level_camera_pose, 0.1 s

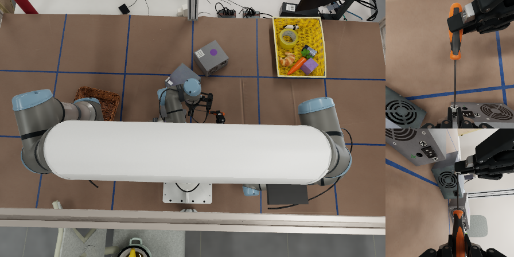R 150 1515 471, -14 30 94, 5 -95 31, 24. L 11 1505 498, 0 100 0, -15 0 -99, 11. Camera 1627, 1 97 25, 100 -1 0
R538879368486530594505405531024 L503876374500600500485500401011

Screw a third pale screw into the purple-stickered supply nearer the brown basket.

R538879368486530594505405531000 L506876374500600500485500401000
